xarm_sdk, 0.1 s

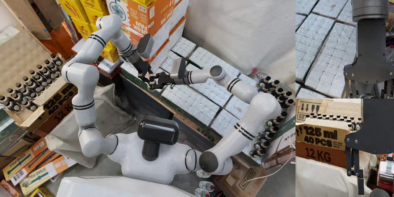R 348 49 263, 7 81 -58, 100 -9 0, 41. L 351 75 303, -5 -47 -88, -99 11 -1, 45. Camera -85 -4 1073, 38 7 -92, 19 -98 0
right.set_servo_cartesian([347.6, 49.2, 262.6, -179.7, -54.5, 84.7])
right.set_gripper_position(540)
left.set_servo_cartesian([350.8, 74.6, 303.4, -179.7, -28.1, -96.4])
left.set_gripper_position(595)

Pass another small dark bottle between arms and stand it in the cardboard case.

right.set_servo_cartesian([348.2, 53.2, 264.5, -180.0, -54.6, 84.8])
right.set_gripper_position(0)
left.set_servo_cartesian([350.3, 69.8, 296.2, -179.9, -28.1, -96.3])
left.set_gripper_position(601)
